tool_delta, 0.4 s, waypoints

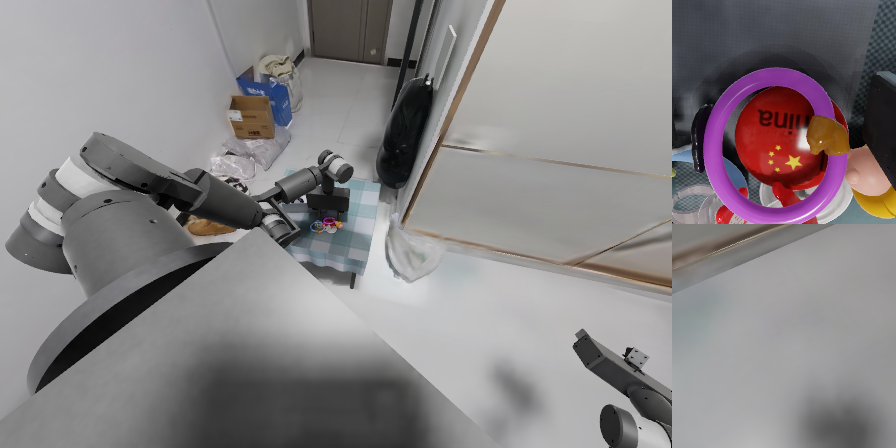R 672 652 62, 52 65 55, 72 -1 -69, 86. L -28 768 555, 0 100 0, 99 0 -13, 65. Base. Head 42 56. Camera 792, 0 83 56, 100 0 0

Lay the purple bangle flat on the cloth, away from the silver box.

R500500500 L500500503500500501487 B500500500 E499500
